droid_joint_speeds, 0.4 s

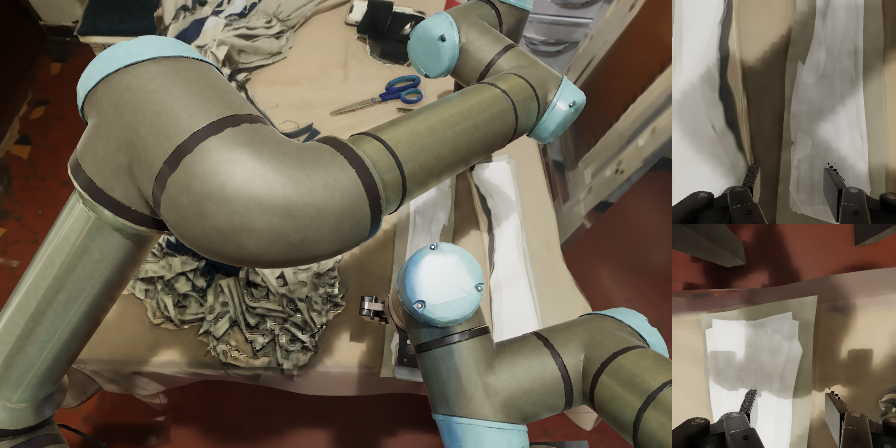R joints 104 -108 153 -146 -95 24, 253 -121 46, 19 -3 -98, 17 99 0, 55. L joints 38 -38 54 -97 -99 -43, 548 -246 45, -22 3 -98, 13 99 0, 52. Camera 41 -2 751, 47 -3 -88, -3 -100 2

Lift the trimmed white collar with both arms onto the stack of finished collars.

[0.03, 0.16, 0.03, -0.17, -0.01, 0.04, 0.78, 0.00, 0.02, 0.06, -0.07, 0.00, 0.04, 0.78]
